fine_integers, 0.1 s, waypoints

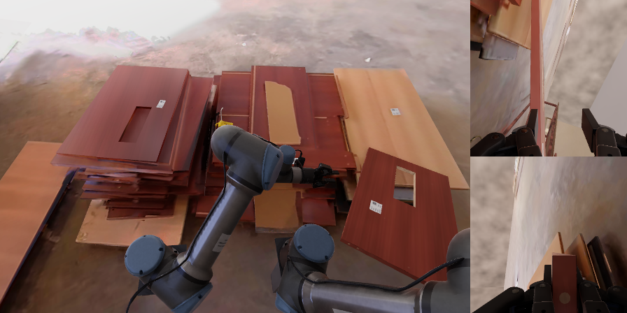R -144 -739 262, 53 -80 -28, -29 13 -95, 19. L 362 -501 180, -3 -99 -13, 28 -13 95, 45. Camera -198 -14 1201, 57 -2 -82, -6 -100 -2
-14407,-73852,26180,-8584,21687,-17196,1947,36175,-50053,17978,16941,2207,-2315,4490

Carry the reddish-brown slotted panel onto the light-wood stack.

-14131,-74073,26413,-8638,21685,-17297,0,35902,-49097,18124,17001,2374,-2379,4430
